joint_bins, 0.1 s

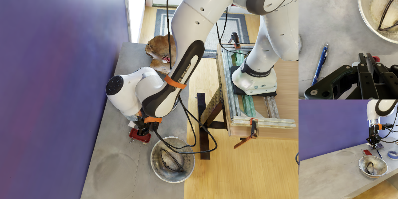R joints 9 36 22 -104 -1 123 44, 480 318 121, -35 6 -94, 23 97 -2, 9. Camera 470 595 937, 3 -46 -89, -100 -7 0

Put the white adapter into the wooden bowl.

128 128 128 128 128 128 128 1
